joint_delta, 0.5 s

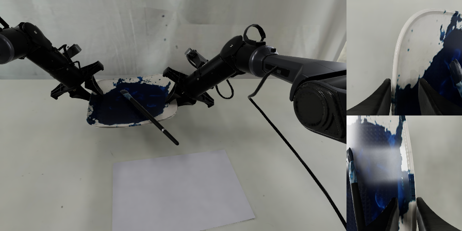R joints 9 139 -117 47 54 -4, 518 -17 94, 22 66 -72, 6 -74 -67, 18. L joints 0 140 -121 -31 63 -3, 550 208 96, 28 -42 -86, 14 -87 47, 27. Camera 1 -30 481, 76 2 -65, 0 -100 -2

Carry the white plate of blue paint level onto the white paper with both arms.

R496466535508486473482 L495475514500495502473
